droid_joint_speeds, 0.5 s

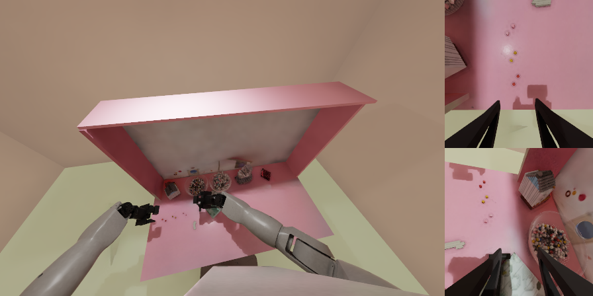R joints -19 -11 63 69 12 -7 26, 448 222 141, 21 76 -62, 95 -1 31, 50. L joints -20 52 -6 -84 -17 -1 60, 345 484 143, 6 -32 -94, -99 -17 0, 49. Torso joints -30. Base. Camera 159 59 1003, 66 0 -75, 0 -100 0

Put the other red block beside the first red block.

[0.00, 0.00, 0.00, 0.03, -0.01, 0.02, -0.02, 0.44, 0.00, 0.00, 0.00, 0.00, 0.00, 0.00, 0.00, 0.45, 0.000, 0.000, 0.000, 0.000]
